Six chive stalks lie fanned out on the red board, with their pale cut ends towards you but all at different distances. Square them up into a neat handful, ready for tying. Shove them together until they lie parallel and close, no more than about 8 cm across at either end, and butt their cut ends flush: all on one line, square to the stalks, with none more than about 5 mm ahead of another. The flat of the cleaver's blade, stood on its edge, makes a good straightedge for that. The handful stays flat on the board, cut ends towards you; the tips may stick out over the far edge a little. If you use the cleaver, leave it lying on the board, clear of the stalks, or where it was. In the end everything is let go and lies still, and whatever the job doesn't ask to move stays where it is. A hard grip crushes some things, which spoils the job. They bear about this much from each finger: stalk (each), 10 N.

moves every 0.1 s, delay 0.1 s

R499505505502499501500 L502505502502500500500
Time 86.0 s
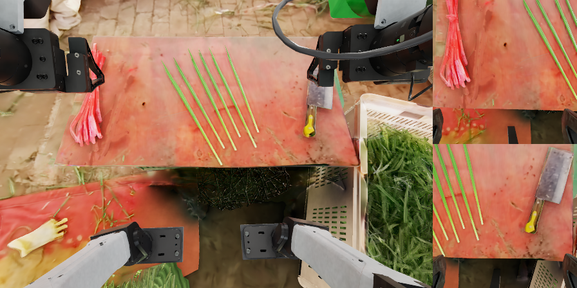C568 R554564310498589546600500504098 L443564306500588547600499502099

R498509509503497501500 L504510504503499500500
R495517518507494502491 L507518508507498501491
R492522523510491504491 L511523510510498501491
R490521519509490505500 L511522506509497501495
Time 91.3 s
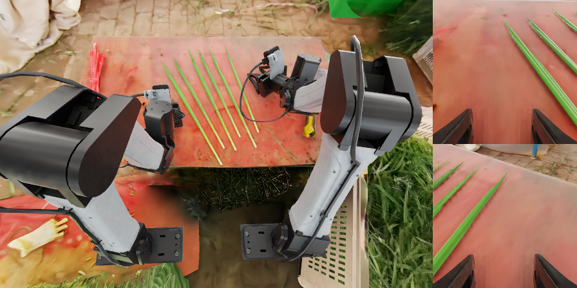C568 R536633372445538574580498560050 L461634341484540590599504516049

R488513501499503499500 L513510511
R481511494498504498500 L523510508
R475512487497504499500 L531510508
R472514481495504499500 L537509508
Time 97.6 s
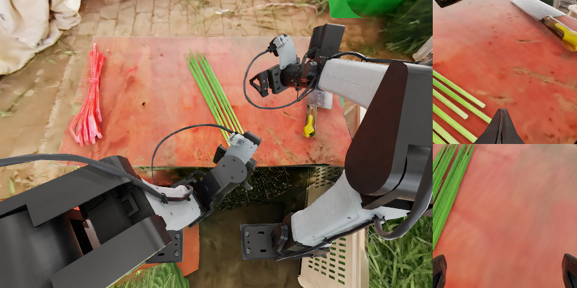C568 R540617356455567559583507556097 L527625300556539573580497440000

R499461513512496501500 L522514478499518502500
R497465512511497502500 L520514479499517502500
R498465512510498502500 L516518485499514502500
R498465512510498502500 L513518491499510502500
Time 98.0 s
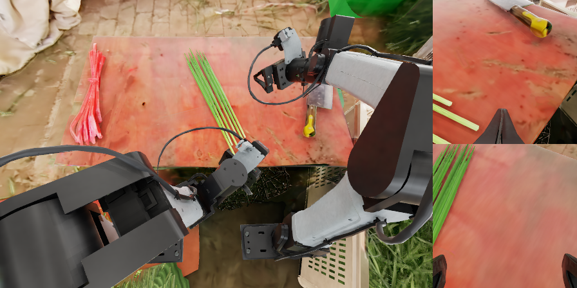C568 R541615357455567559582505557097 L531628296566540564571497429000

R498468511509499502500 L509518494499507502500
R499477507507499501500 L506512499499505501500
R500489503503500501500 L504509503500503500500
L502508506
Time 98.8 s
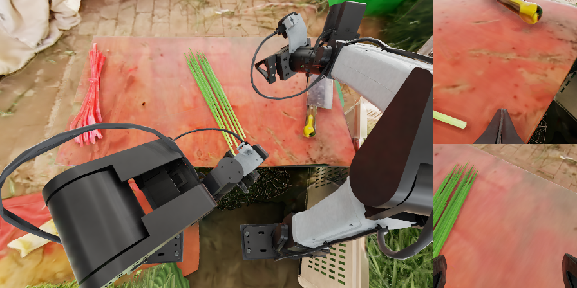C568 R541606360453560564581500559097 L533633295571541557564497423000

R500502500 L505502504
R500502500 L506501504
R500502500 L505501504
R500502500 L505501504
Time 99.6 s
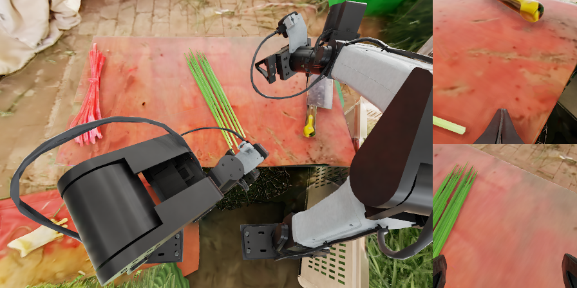C568 R541606360453560565581501559097 L534634296571541557563497423000

hold
R500502500
R500502500
R501502500
R501502500 L501502501
L501503501
L501507503
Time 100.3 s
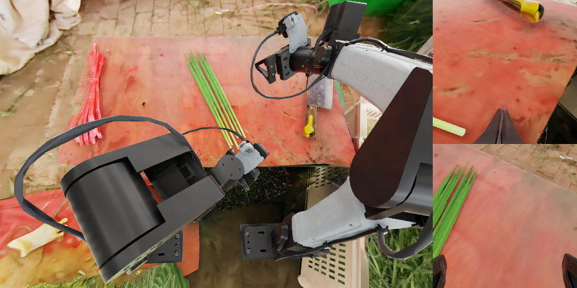C568 R541606360453560565581501559097 L534635296571541557563497423000

L502510505
L501511508
L499512509
L493512510498500503500
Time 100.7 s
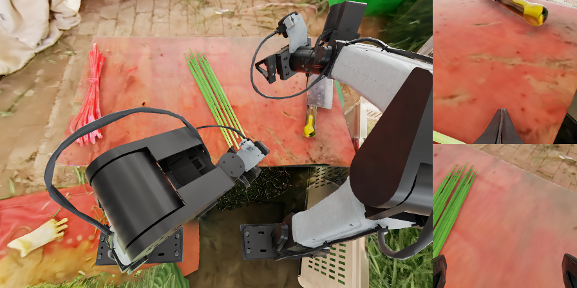C568 R541606360453560565581501559097 L536635299572538558563497423000

L490512512498500504500
L486511515497500504500
L486511517497500504500
L485511518497501504500
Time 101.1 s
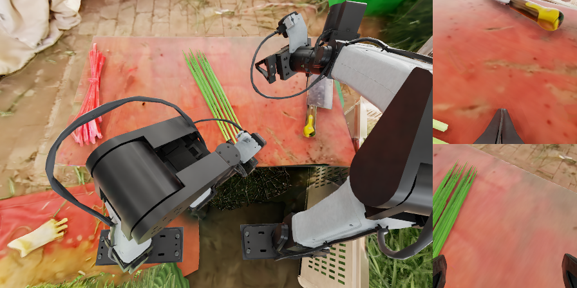C568 R541606360453560565581500559097 L534635305572537559564497423000

L486511518497501503500
L487511516497502503500
L488511515497502503500
L490511511497502503500
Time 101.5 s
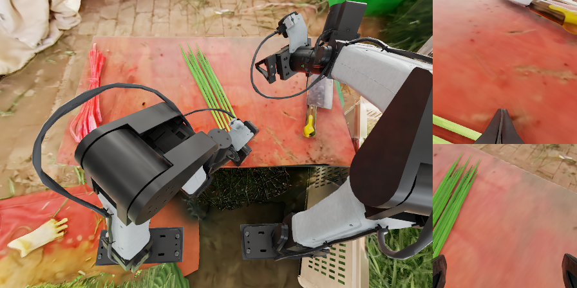C568 R541606360453560565581500559097 L530635313572538559564497424000

L491511508497501503500
L494511501497501503500
L496511497497501503500
L499505488497500503500
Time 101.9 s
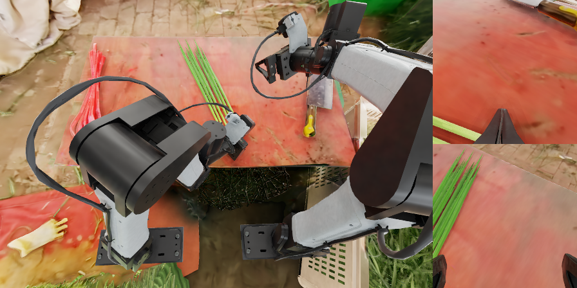C568 R541606360453560565581500559097 L528636317572537558563497423000

L501500480497500503500
L492487477496500504514
L484474475496500504509
L474468480498500503530
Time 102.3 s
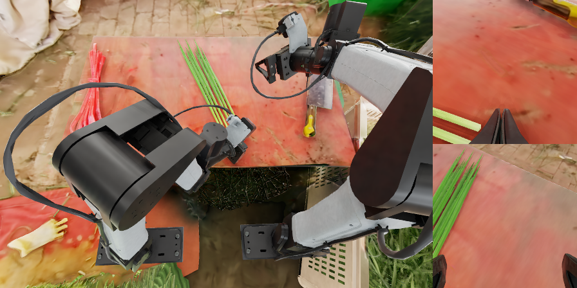C568 R541606360453560565581501559097 L527635313571543556563496422007

L469468484500502502523
L470480486500503503512
L469485484499505504533
L469487483498507504533
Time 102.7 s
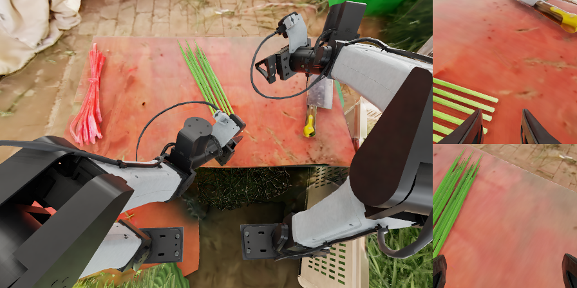C568 R541606360453560565581501559097 L517625309569547555564497423042

L469486483499507503515
L482488486501507501500
L487493485501507502533
L487498484499506503533
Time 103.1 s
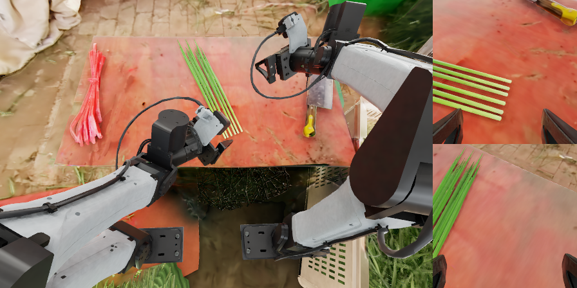C568 R541606360453560564581501559097 L508621307569550552562498421074

L486496487499505502515
L489494489500505501500
L491495490500504501500
L494493492501504500500
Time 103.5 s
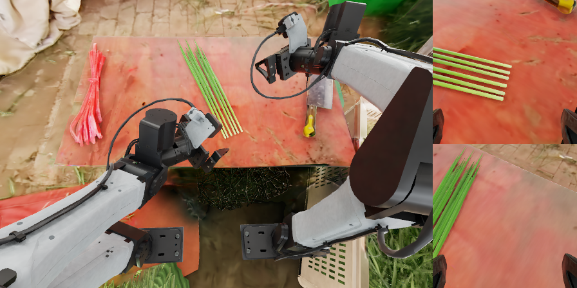C568 R541606360453560564581501559097 L502621304568554549560497420097

L495492494501504500500
L495493494501503500500
L495491495501503500500
L497490497502503500500
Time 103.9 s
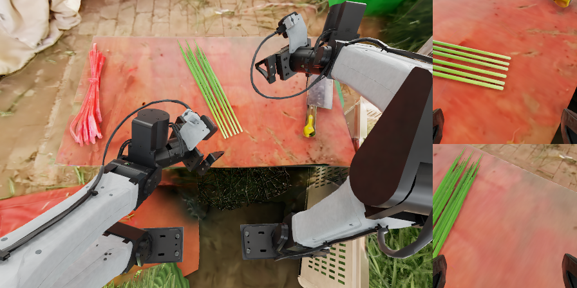C568 R541606360453560564581501559097 L499620303568555547558497419097

L499491499502503499500
L501492499503502499500
L502493499
L502494499
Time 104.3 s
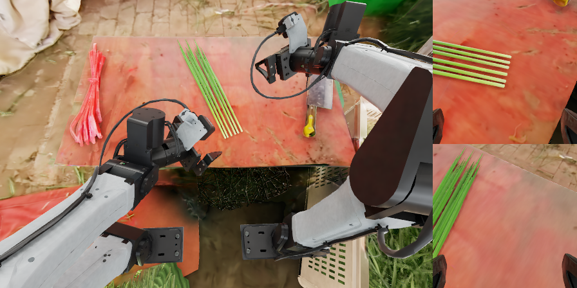C568 R541606360453560564581501559097 L498620303569555547558498418097

L502495498
L502495498
L502495498
L502498498
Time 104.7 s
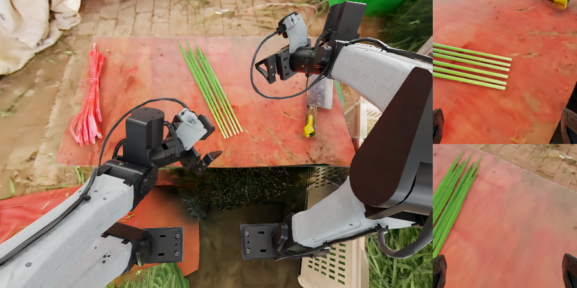C568 R541606360453560564581501559097 L498619303569554548557499418097

L501500499
L501500499
hold
hold
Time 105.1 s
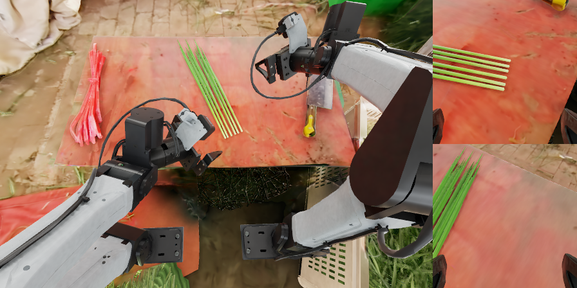C568 R541606360453560564581501559097 L499618302570554548557499418097

hold
hold
hold
hold
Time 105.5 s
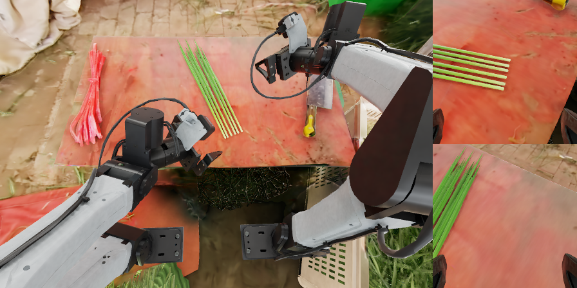C568 R541606360453560564581501559097 L499618302569554547557499418097

hold
hold
hold
hold
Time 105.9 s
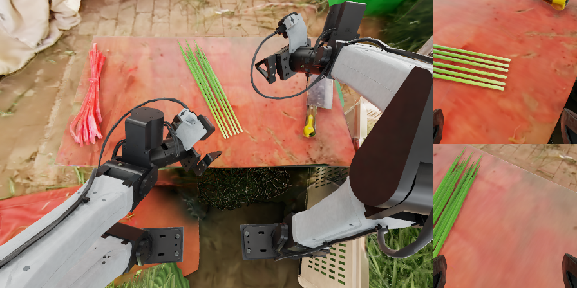C568 R541606360453560564581501559097 L499618302569554547557499418097

hold
hold
hold
hold
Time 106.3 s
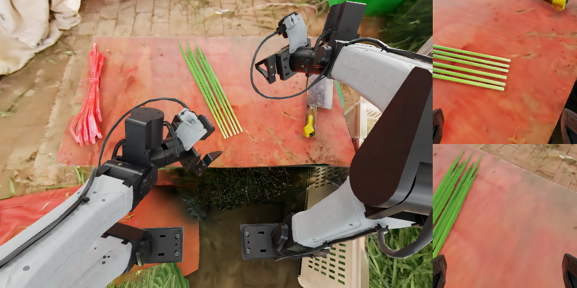C568 R541606360453560564581501559097 L499618302570554547557499418097

done
